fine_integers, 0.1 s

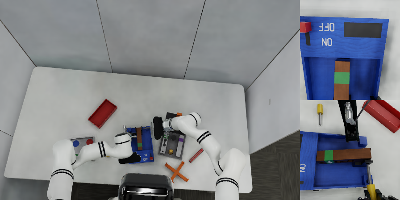R 411 -30 60, 16 42 -89, 96 14 24, 15. L 370 107 36, 34 5 -94, -15 99 0, 4. Camera 53 -22 1323, 37 2 -93, 6 -100 0
41078,-3034,6011,-18587,-22601,-6561,1526,37029,10721,3569,-2083,27801,371,400

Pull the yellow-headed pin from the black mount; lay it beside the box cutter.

41006,-3181,6058,-18607,-22603,-6565,988,37029,10720,3569,-2092,27813,384,0
